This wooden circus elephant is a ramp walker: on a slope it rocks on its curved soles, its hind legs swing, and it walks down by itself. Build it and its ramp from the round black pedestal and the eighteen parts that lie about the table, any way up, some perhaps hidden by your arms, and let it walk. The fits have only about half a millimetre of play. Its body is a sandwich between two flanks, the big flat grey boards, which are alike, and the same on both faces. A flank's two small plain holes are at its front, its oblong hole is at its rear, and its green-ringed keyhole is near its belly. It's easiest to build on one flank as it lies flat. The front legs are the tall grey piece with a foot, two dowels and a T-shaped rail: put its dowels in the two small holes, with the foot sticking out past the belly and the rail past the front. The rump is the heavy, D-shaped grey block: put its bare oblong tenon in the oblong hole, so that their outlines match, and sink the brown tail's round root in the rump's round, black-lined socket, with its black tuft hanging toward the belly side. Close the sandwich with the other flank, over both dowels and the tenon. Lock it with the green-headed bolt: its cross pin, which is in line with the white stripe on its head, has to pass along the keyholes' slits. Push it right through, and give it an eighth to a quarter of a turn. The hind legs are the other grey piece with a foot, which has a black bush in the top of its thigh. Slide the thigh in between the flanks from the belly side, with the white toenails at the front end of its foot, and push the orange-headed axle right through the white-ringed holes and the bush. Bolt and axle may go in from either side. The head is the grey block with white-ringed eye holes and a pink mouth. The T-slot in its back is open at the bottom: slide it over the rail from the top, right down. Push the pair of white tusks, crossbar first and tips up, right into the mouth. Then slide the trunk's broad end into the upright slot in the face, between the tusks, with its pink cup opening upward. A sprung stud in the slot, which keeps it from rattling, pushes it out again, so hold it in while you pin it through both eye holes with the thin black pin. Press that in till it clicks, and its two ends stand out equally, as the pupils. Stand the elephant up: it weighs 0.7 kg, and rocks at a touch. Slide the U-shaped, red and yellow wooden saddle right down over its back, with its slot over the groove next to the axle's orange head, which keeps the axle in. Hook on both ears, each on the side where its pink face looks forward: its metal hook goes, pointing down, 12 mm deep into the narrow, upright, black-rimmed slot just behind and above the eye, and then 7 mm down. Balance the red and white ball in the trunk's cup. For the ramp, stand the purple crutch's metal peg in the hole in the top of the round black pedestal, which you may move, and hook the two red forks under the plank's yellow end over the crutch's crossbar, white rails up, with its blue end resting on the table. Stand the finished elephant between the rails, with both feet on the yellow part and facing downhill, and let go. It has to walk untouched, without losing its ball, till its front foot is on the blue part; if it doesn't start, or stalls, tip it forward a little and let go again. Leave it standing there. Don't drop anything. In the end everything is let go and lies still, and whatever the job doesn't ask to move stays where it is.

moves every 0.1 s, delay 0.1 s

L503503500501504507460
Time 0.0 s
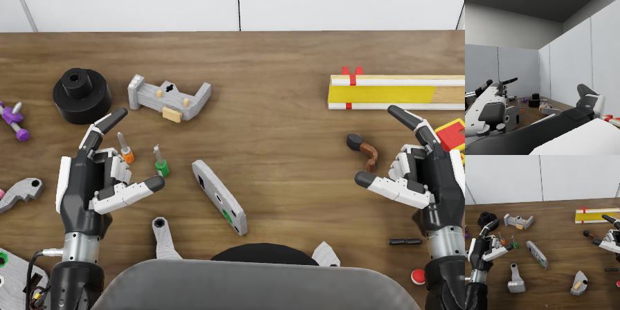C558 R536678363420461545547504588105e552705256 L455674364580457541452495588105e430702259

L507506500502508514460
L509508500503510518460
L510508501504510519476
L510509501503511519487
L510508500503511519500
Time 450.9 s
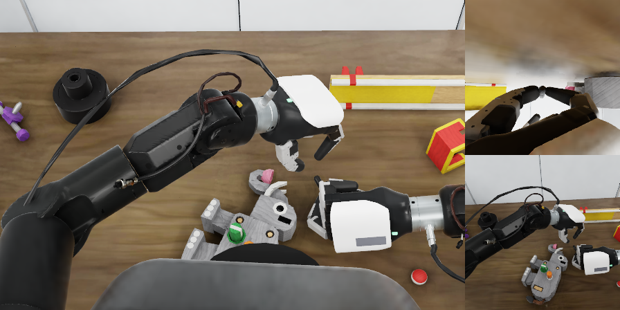C558 R521708361461552576411499454008e599666298 L510698371510598485585499553020e432658326

R499489501496502500498 L474494507500493500500
R498494500491505501498 L471492508500492500500
R497494499489505501498 L464490510500491500500
R498495499493503500498 L473494508500493500500
R498496500493503500498 L473495507500493500500
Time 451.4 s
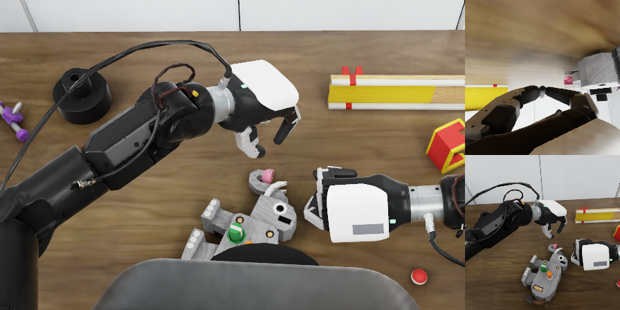C558 R520704361464560571409492460008e600663299 L496695376511598487577500563020e422656324

R498496499490504501498e502488507 L471493507499492499500
R497495499489505501498e502485509 L464491510499491499500
R499497500494503499498 L473493509500493500500
R498498498493502499498 L473494508500493500500
R498499497489503500498 L470492508500492500500
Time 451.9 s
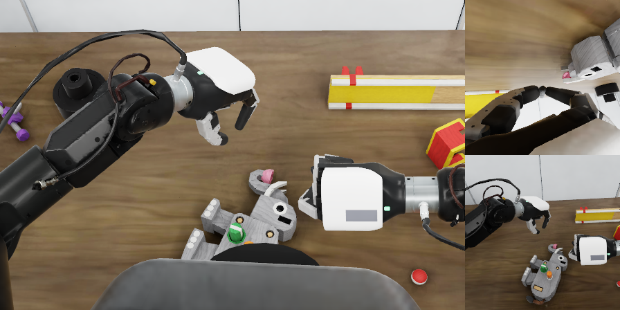C558 R519702361467569565407484468008e601659301 L485692379513598487570500571020e414655322

R497497498488504500498e501485509 L463491510500490500500
R498497499493503499498e501483510 L473493508500493500500e489502493
R499497500494502498498 L473494507500493500500e490503493
R498497499491504500498 L471493508500492500500
R497497498489505500498 L464492510500491500500
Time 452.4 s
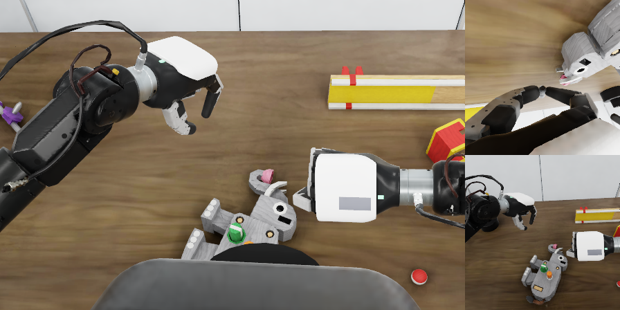C558 R517701360469578554405478477008e601654304 L472688383515598488561500579020e408654319

R498498498493502500498e499485509 L473493508500493500500
R496497498490503501498e498481512 L487497504500496500500
R496495498485505500498 L497500501
R496495498483507499498
R495494497483507500498 Le504508499
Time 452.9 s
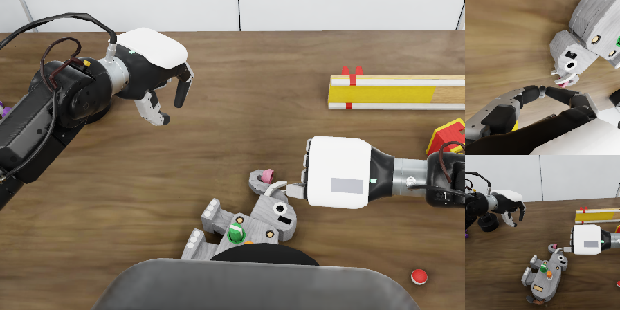C558 R515699359471589536404471495008e600648308 L464686386515598490555500584020e405653318

R494494497483506501498e495483511 Le504508499
R494494497483506501498e494480513 L502501499
R494493499484506500498
R494495498483507500498
R493495497482506501498
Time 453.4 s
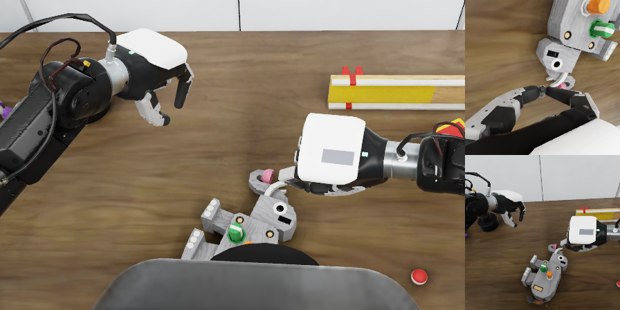C558 R513696358470595510407469518008e598642312 L464687386516598489554500584020e405654317

R494495496482506501498e493487510
R494494497483506501498e493485510
R495495499484507500498 Le504506499
R495496499483507500498 Le504507499
R495496498483507500498
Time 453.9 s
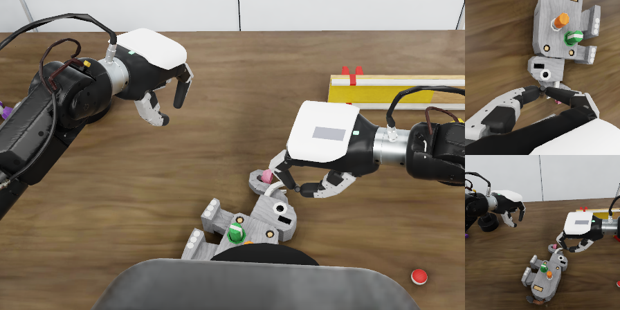C558 R509693355465592483412474539008e596639316 L464686386516598490555500584020e406655317

R495496498482507501498
R494495498482507501498
R494496499483507501498
R494495499483507501498
R495495499483507501498
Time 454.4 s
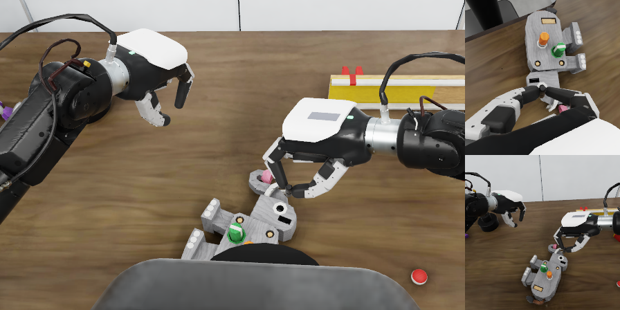C558 R506691353458581459419486557008e594638318 L464686386516598490555500584020e406656317

R495495499484507501498
R497497499490504500498
R497502499492503500498e498510499
R496504500490504501498e497514498 Le503505499
R496505500491504502498 Le504505499
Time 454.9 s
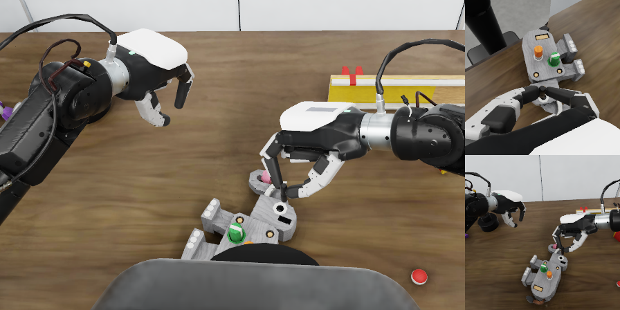C558 R504690353453570447424498565008e592638319 L464686386515598490555500584020e407656317

R498507499495502501498
R499506499
R500504500
R500502500
hold
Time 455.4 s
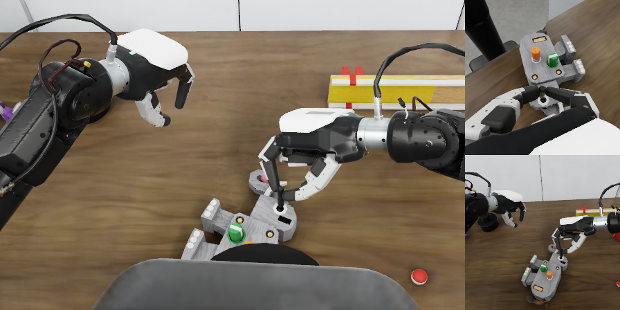C558 R504692353451568445425500567008e591641318 L464686386516598490555500584020e407657317

hold
hold
R499503500502500501498
R499506501504500501498
R499505501503500502498
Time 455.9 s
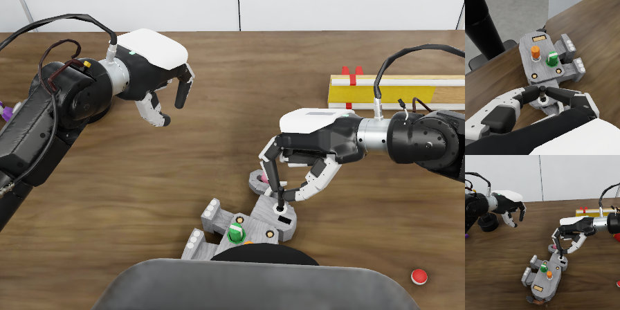C558 R504694353451569447425498567008e591642318 L464686386516598490555500584020e407658317

R499505500
R500507500
R500505500
R500503499
Re500506498
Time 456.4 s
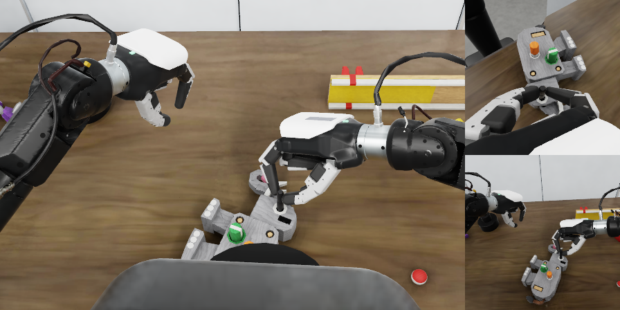C558 R503695353450569447425497567008e591644318 L464686386516598490555500584021e407658317

Re500506498
hold
hold
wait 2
R500503500500500499498
R500505501501500499498
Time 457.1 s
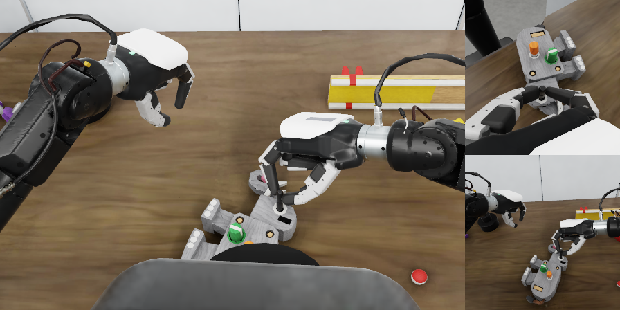C558 R503696353450569448426496567008e591646317 L464686386516598490555500584021e407658317

R500506501
R500507500
R500505500
hold
hold
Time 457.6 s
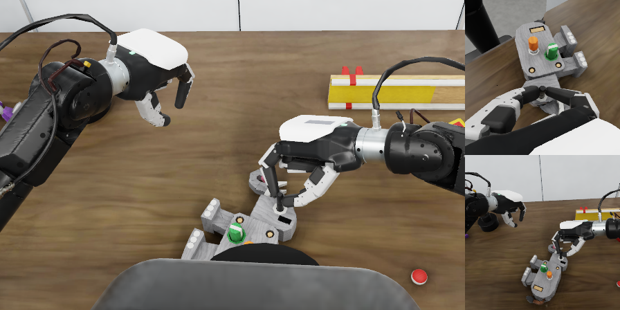C558 R503698353450570448426497567008e590647317 L464686386516598490555500584021e407658317

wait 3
R500502500
R500505500
R500504500
R500503499
R500503499
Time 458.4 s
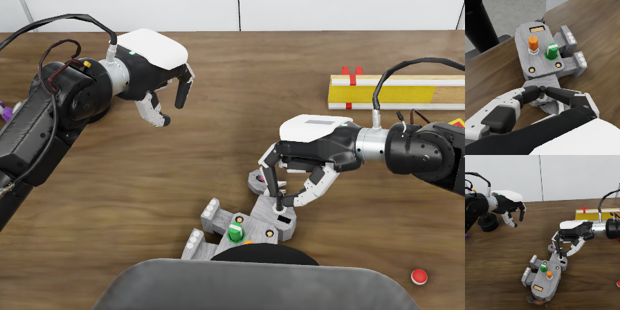C558 R503698353450569448425495566008e590647317 L464686386516598490555500584021e407658317

R500503499
R500503499
R500503499
R500503499
R500503499
R500503499
R501502499
R501502499
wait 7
R500496500499503500498
R500491501497506501498
R501491501498512501498
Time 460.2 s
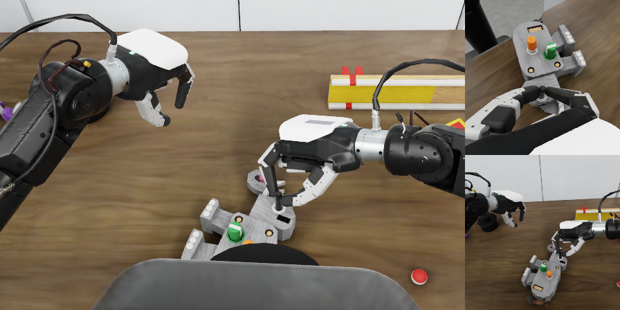C558 R503698354448569449427496569008e591648316 L464686386516598490555500584021e407658317

R501491501500517501498
R500493499500520501498
R500494498500520501498
R500494498500519501498
R499494498500519501498
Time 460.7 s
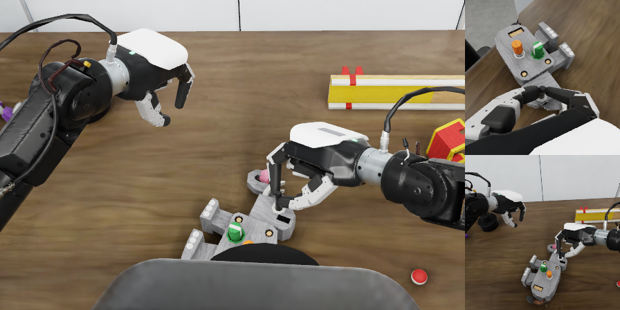C558 R503698354435569468454498589008e595649313 L464686386516598490555500584021e407658317

R499494499500511502498
R499493498
R499491501
R498491502
R498492502
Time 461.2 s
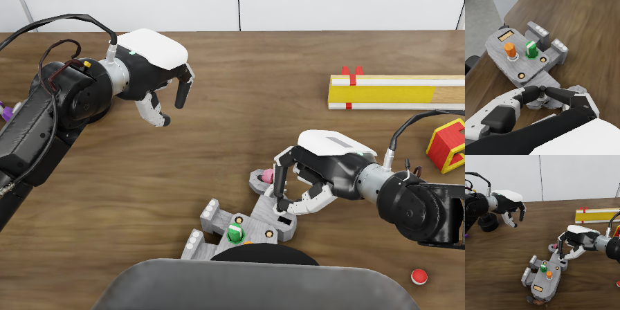C558 R503699353432569475464499593008e595647313 L464686386516598490555500584021e407658317

R498492502
R498492502
R498493502
R498495501
R499496501
R499497501
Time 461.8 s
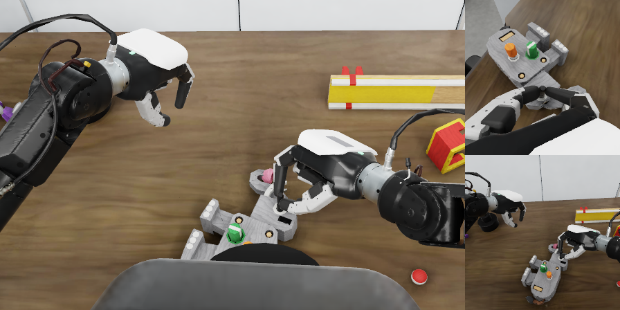C558 R503698353432569474464499593008e595647313 L464686386516598490555500584021e407658317

R499498501
R499498501
R499498501
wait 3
R500503500
R500505500
R501508500
R502510500e495490507
R502509500e496489507
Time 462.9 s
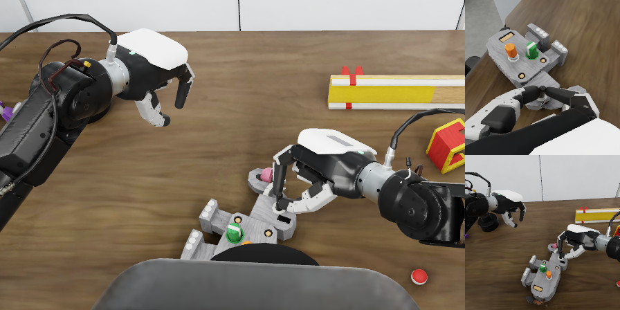C558 R503698353430567475464498593008e595646314 L464686386516598490555500584021e407658317

R502506500
R502506499
R503507499
R503507499
R502506498
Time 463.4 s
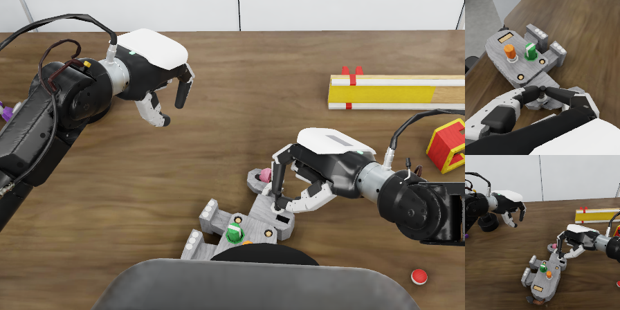C558 R503698354431568475463497593008e594644315 L464686386516598490555500584021e407658317

R502505498
R502504499
R501502500
hold
R501501500500500499514
R501501499500500500514
R501501500500500500509
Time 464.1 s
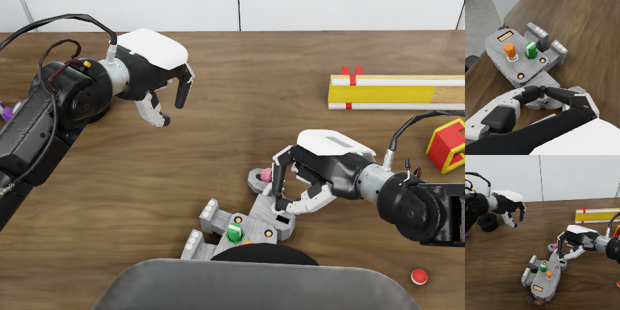C558 R503699353431568475463497593009e594644315 L464686386516598490555500584021e407658317

hold
hold
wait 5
R499500500500500500516
R499500500500500500516
R500500500500500500510
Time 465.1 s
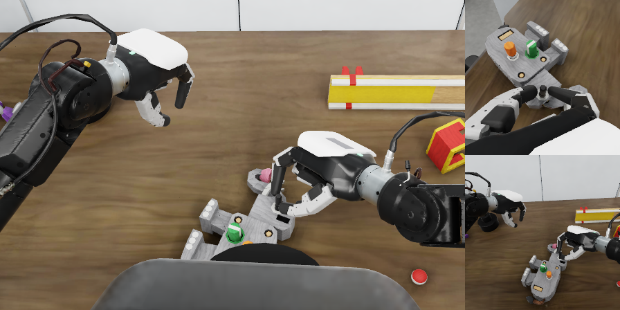C558 R503699353431568475463498593018e594644315 L464686386516598490555500584021e407658317

hold
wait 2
R506494502
R511489504
R509491504
R504493504e501488503
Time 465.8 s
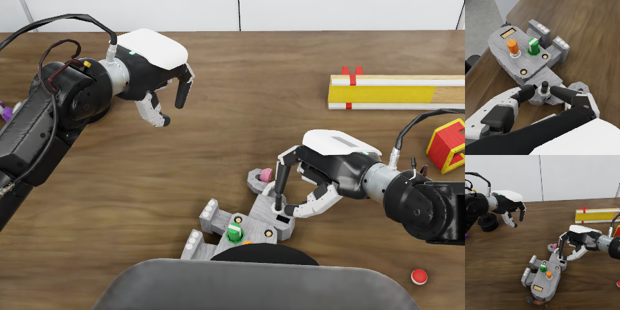C558 R506698354432569475464498593022e596642315 L464686386516598490555500584021e407658317

R500496501e498491504
R499497501
hold
hold
hold
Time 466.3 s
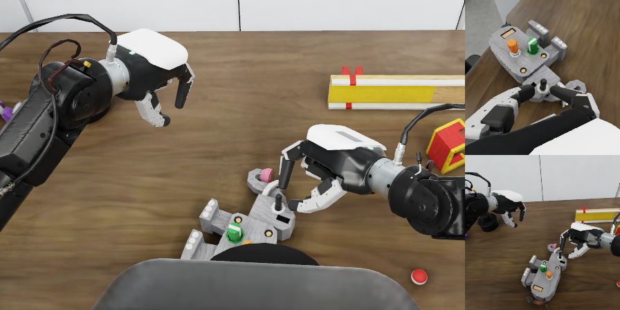C558 R506697354431568475464498593022e596640315 L464686386516598490555500584021e407658317

hold
hold
hold
hold
R510496511 L510506496497500496540
R520493521 L519511493495500491540
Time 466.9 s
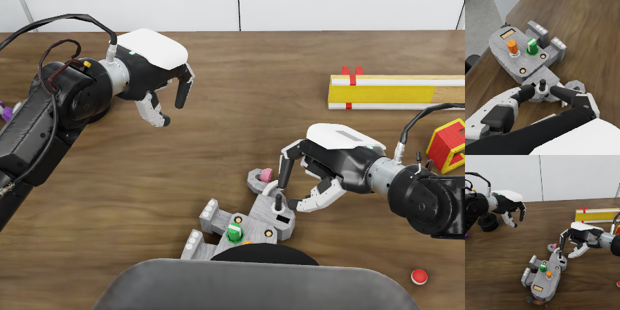C558 R505696354431567473462498593022e596639315 L465687385517598489555500584039e408659317

R526491528 L524514490493501489526
R529491532 L523515490492500488510
R528490531e505484499 L523515491492500488506
R527490530e503486500 L522514492493500489500
R527489531 L522514492493500489500
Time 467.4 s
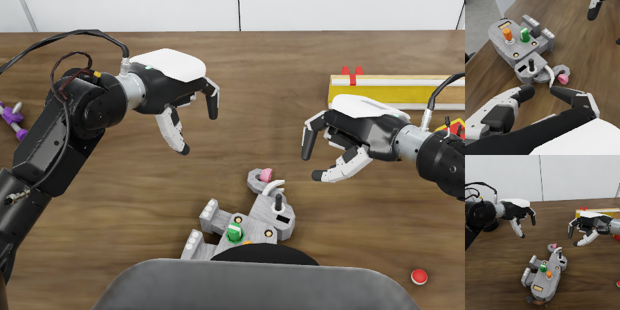C558 R517692366431567474462498593022e599634314 L475693380533591476556501583060e413665315

R528491530 L523513492492500489500
R527491529 L521512492492500490500
R527490530 L521512492492500490500
R525490528 L519511493493500490500
R522491526 L517510494494500491500
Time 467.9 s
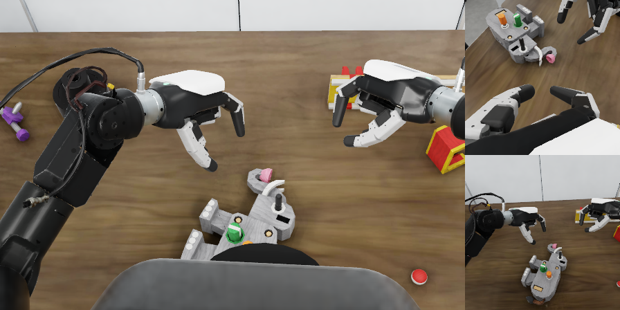C558 R530689378432568473463499593022e599631314 L485699376547581465556503583060e419670314

R517493520e499507500 L513508495495500493500
R508496511e500509499 L512508495496500494500
R503498505 L511507496497500495500
R502502500 L510507495498500496500
R501503499 L508506496498500497500
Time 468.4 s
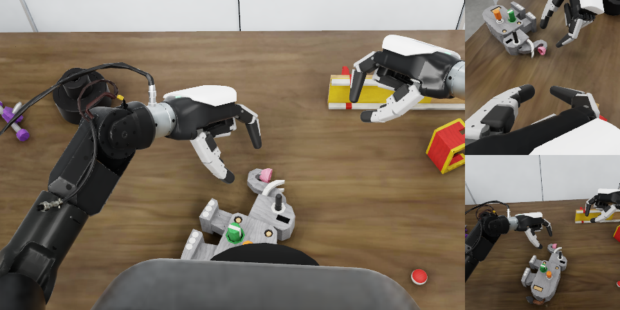C558 R534686383431568475463497593022e599632315 L490703373553574460557504582060e422673313

R501502500 L507505497
L506504497499500498500
L507504497499500498500
Re502508497 L507505497499500497500
Re502508497 L505503498
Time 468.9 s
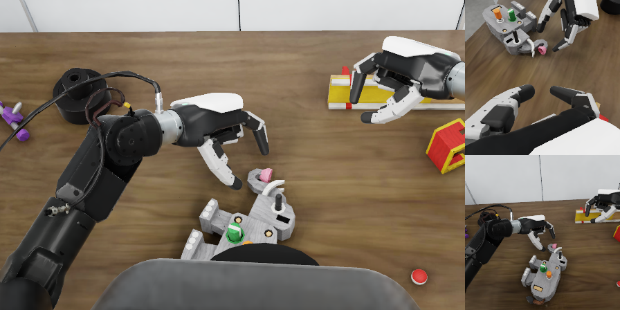C558 R534686383432568474463498593022e599633315 L493705372555572458557504582060e424675312

L502502498
L501500500
hold
hold
L501499500
hold
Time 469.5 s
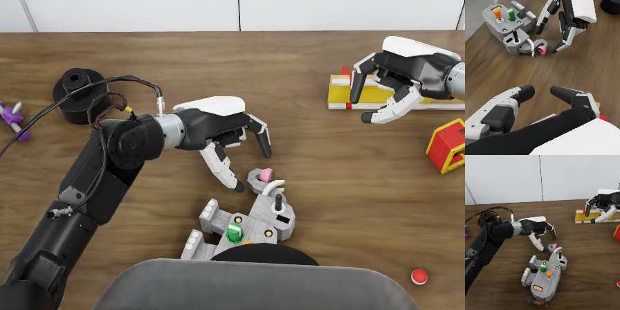C558 R534686383431568475463498593022e599634314 L493706372556571458557504582060e424676311

hold
hold
L503503498
L506506496
L506508495
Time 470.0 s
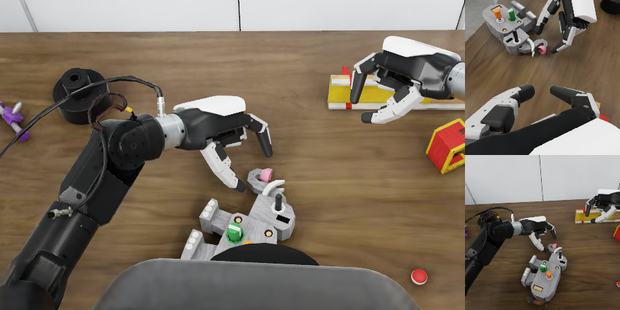C558 R534686383431568475463498593022e599634314 L494706372557571458557503582060e424676311

L505509495
L503507496
L503506497
L503507497
L504508496
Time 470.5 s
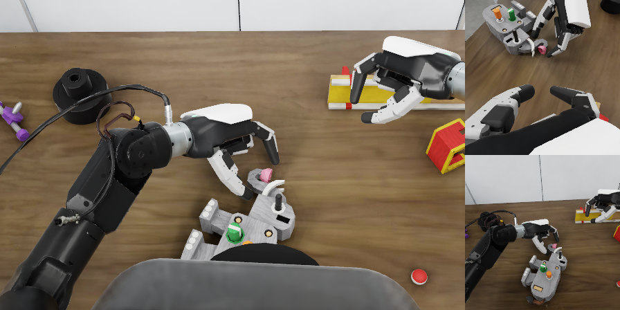C558 R534686383431568475463498593022e599634314 L496708370557570458557503582060e426678310

L502506497
L501504498499500501486
L499502500499500501486
L499502501499500501494
hold
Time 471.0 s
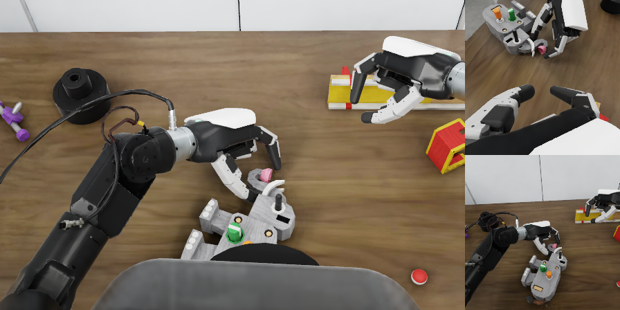C558 R534686383431568475463498593022e599634314 L497710369557570457557503582054e426679309

hold
hold
L500500499500500501491
L500500499500500501491
hold
